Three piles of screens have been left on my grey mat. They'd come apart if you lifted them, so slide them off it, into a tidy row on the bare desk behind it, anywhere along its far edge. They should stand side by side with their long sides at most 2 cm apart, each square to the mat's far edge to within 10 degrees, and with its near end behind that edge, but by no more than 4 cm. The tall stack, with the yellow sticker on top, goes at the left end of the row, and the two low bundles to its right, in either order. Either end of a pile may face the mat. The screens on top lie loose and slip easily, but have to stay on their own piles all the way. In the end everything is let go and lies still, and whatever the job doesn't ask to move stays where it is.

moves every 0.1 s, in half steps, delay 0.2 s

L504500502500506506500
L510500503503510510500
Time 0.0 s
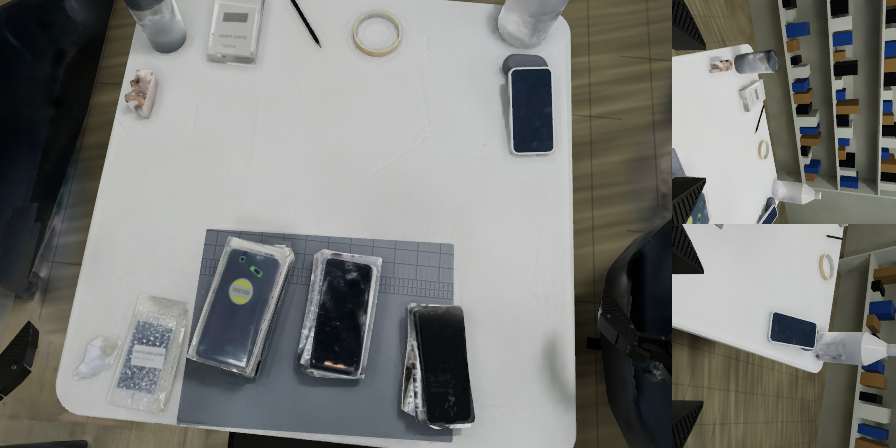C574 R602697286486558580598498519108e585684161 L405665278545528585588501453108e427684170

L520504505503520520500
L528508506504530528500
L535510510506538534500e442470499
L537512510506540536500e436466504
L539516508506542536500
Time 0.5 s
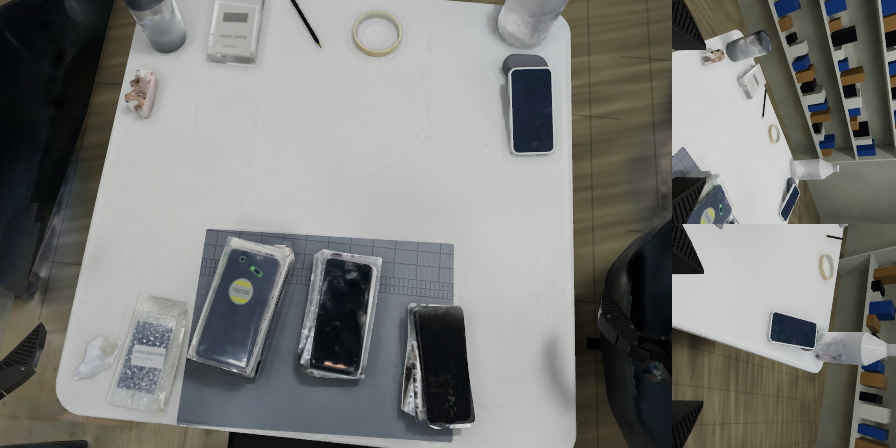C574 R602697286486558580598498519108e585684161 L409665279554533577577518439108e421682171

L539516508508544536500
L539518510508544536500
L539518510508542536500e433458526
L539518508508544536500e431448524
L538526504508544536500
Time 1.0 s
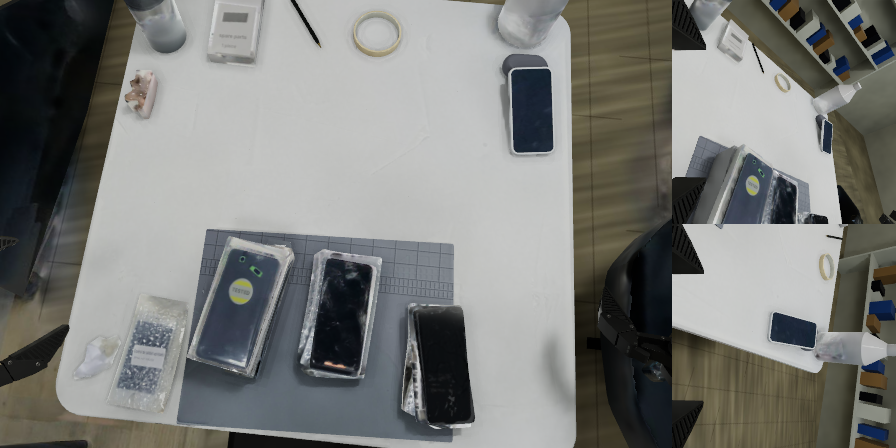C574 R602697286486558580598498519108e585684161 L419669282566549557537544418108e405674177

L538528506508544536500
L539526508510544535500e444450545
L541524508512546533500e445440547
L538532502508546534500
L540532504510544535500
